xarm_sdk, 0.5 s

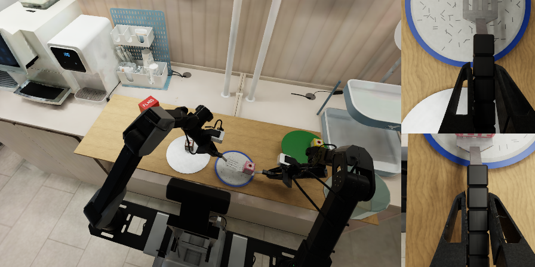R 333 -224 97, 1 77 -63, 100 -3 -3, 16. L 347 17 141, -5 -60 -80, -100 7 0, 16. Camera -95 -41 904, 56 15 -82, 26 -97 0
right.set_servo_cartesian([333.3, -224.2, 97.4, -177.7, -50.6, 86.7])
right.set_gripper_position(149)
left.set_servo_cartesian([346.8, 16.8, 140.7, 179.8, -36.7, -93.9])
left.set_gripper_position(148)

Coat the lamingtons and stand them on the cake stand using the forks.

right.set_servo_cartesian([335.8, -226.3, 100.6, -178.8, -51.1, 87.2])
right.set_gripper_position(0)
left.set_servo_cartesian([347.8, 17.4, 143.7, 180.0, -37.1, -93.9])
left.set_gripper_position(0)
